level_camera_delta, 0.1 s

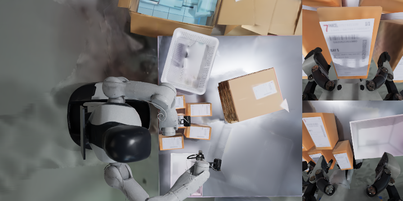R 304 1708 -435, 14 99 -2, -12 0 -99, 120. L 158 1867 -212, 21 98 0, 6 -1 -100, 120. Camera 2000, 0 100 -3, 100 0 0

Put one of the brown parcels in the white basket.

R500500500500500500500 L500505501500500500500
